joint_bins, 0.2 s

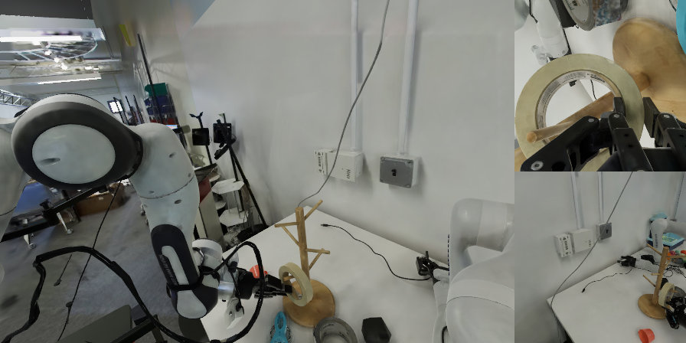R joints -11 39 18 -135 -143 115 100, 584 -25 79, 81 -42 -42, -14 55 -82, 23. Camera 317 -420 641, 48 81 -32, 82 -55 -15

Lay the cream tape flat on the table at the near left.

128 115 130 110 130 125 134 0
